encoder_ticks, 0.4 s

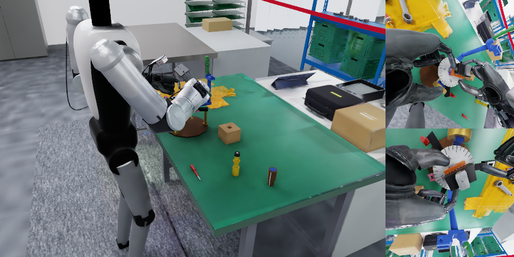R joints -35 -5 42 -75 18 31 13, 402 16 168, -24 58 -78, 92 40 1, 48, tips 79 127 73, 41 141 146, 26 99 68, 2 107 72, -20 113 68. L joints 3 5 -21 -102 -8 -9 12, 345 72 192, 15 -95 -27, -98 -12 -14, 50, tips 56 -118 101, 4 -142 151, -8 -97 68, -29 -99 69, -49 -97 67. Camera -161 -1176 768, 38 77 -51, 90 -44 0
1645,1994,2524,1195,2251,2403,2195,48,79,127,73,41,141,146,26,99,68,2,107,72,-20,113,68,2078,2103,1810,884,1956,1950,2184,50,56,-118,101,4,-142,151,-8,-97,68,-29,-99,69,-49,-97,67

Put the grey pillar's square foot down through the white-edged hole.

1634,1960,2490,1142,2207,2454,2228,53,79,127,73,41,140,146,26,99,68,2,107,71,-20,113,68,2090,2159,1850,840,1998,1913,2196,43,55,-120,98,4,-141,151,-8,-97,68,-29,-99,69,-49,-97,67
